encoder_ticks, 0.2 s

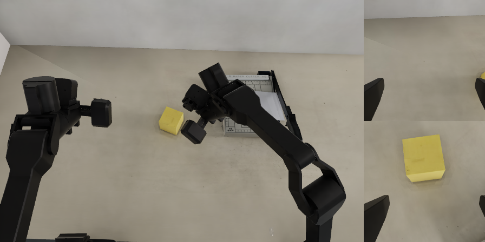R joints 34 118 99 -44 -15 -24, 393 15 91, 22 45 -87, 88 -48 -3, 86. L joints 3 70 64 -35 5 4, 360 301 231, 74 -6 -67, -7 -100 1, 86. Camera 7 34 903, 41 2 -91, 4 -100 -1
2430,3395,3173,1549,1882,1778,86,2078,2849,2774,1645,2108,2094,86

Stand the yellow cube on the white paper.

2450,3493,3277,1518,1854,1716,86,2074,2847,2775,1642,2106,2094,86
